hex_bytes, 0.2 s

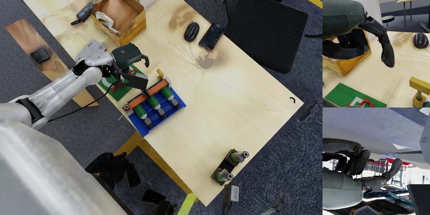R 312 728 -82, 48 82 32, 64 -57 52, 97, tips 24 51 126, -1 198 134, -23 94 76, -48 99 82, -69 120 74. L -75 764 384, 38 92 -5, -66 24 -71, 51, tips 19 -59 76, 11 -150 142, -18 -102 65, -33 -120 76, -54 -128 64. Camera 901, 0 95 30, 100 0 0

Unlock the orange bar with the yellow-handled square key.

8008008008008008000008008008008008008008008008008008008008008008008636E792E62E633904A7A8008008007FC8277F8800800800800800800800800800
